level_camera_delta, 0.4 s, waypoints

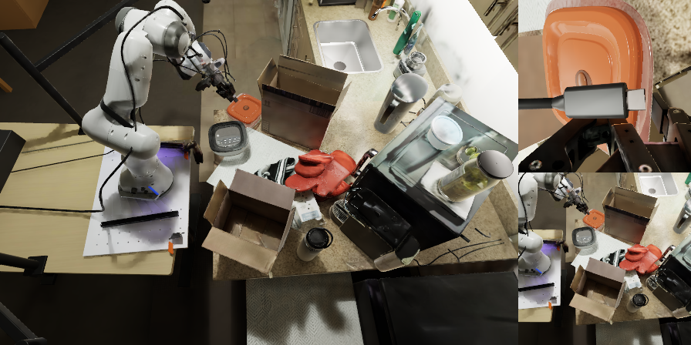R -131 1081 969, 59 70 -41, -57 72 40, 32. Camera 1128, 0 89 45, 100 0 0

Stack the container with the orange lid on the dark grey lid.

R476419487492495489469
